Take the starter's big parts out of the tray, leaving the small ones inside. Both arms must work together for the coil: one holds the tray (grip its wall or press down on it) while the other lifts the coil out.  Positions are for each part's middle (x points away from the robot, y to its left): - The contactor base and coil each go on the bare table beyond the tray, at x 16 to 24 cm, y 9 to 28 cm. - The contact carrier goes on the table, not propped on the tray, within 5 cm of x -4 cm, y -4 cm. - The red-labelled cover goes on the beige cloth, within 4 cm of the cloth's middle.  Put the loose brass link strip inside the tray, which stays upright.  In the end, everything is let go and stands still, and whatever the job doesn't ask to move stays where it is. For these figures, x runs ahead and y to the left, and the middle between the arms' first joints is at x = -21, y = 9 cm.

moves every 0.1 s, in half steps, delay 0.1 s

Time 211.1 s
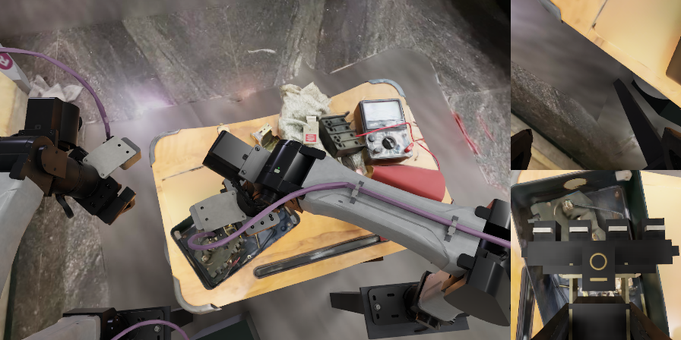C571 R492664282468594491460495592033 L433662296510599514580500440089

R603482510503534486490 L564516460
R575478512505526490490 L544512465
R575478512508526492490 L538510470502492500500
R581480509507526490490 L542514471502490502500
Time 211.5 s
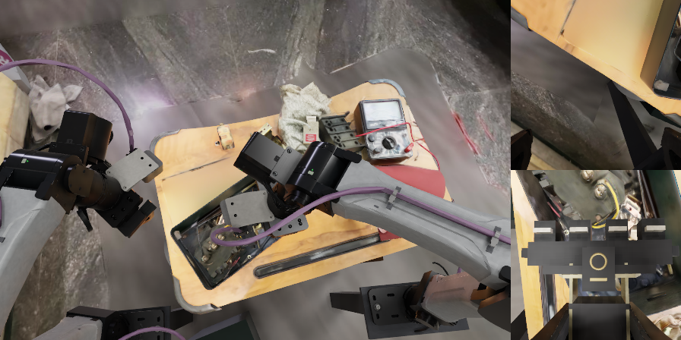C571 R506665282475597493474500596033 L442663291511599513577499436089

R599484508505530488490 L556518463502492502500
R577478509506524492490 L540514472502492502500
R579480507505524490490 L538512474502488502500
R584486505505526488490 L542514473502488502500
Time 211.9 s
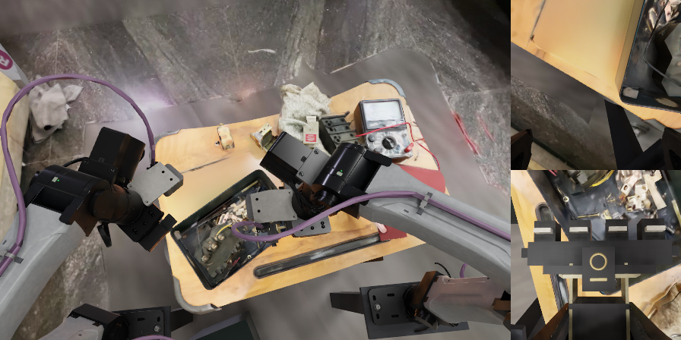C571 R517665283480598496486501599033 L451666285511599512577499436089

R600490504505530486490 L556518465502492502500
R582486505505524488490 L538514474502490502500
R572496504505520490490 L538514474504488502500
R566508504505518488490 L548514471504488502500
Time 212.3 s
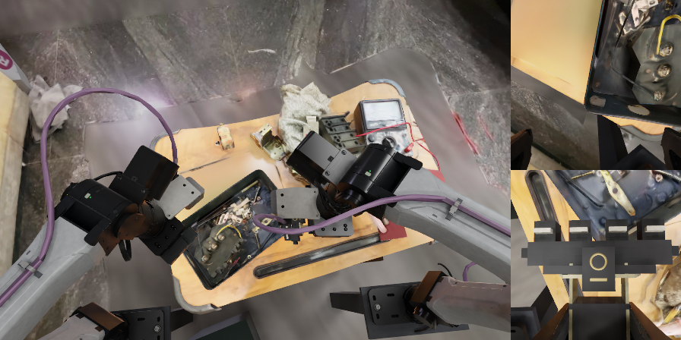C571 R529666283486599497498502600033 L460668280511599511577499436089

R568518504505520488490 L558518464504490502500
R555530507507514490490 L562520464504488500500
R541536508510508493490 L556524469504486502500
R527540510510504495490 L550526473502486502500
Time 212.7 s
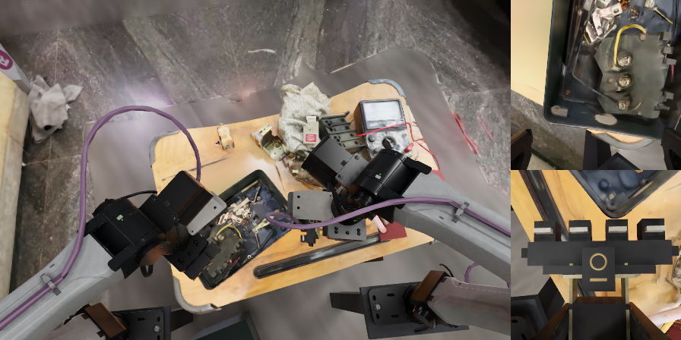C571 R538672282493600496506504600033 L471669273512598512576499435089

R515520517512502499490 L529522486502486504500
R509516521512502501490 L514526497502486504500
R507518522512502501490 L508528502502490504500
R513524515510502497490 L506532500502492504500
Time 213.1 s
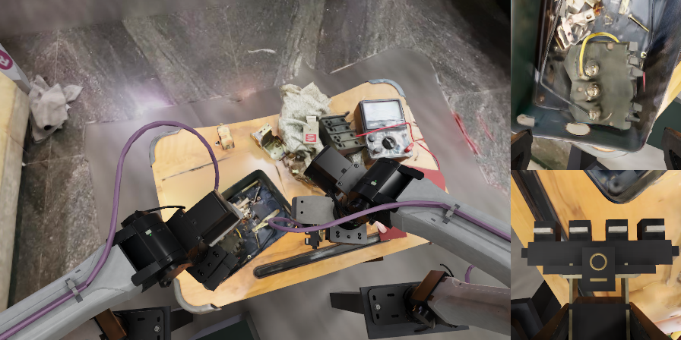C571 R540678281495600497507504600033 L477672270512598513578498437089

R511522515508500498490 L506528500502496504500
R509516515508500498490 L504524502504496504500
R507512516508500498490 L502520504504496504500
R509510513508500498490 L498522504504496504500
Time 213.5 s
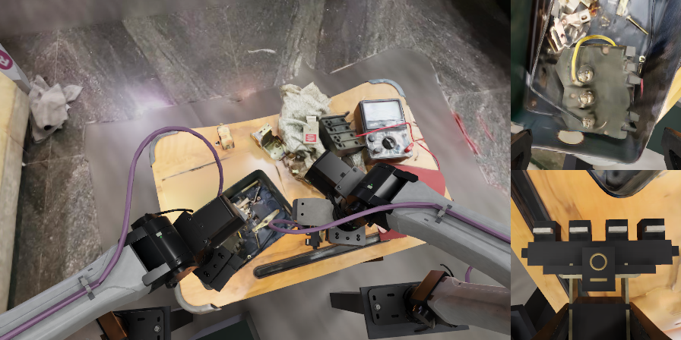C571 R541682282496600497508503600033 L479674269512598513579498438089

R511510513508500498490 L496524504502496506500
R511512511506500498490 L494526504502498506500
R513512511506500498490 L496526504502498506500
R511506513506500498490 L494520502
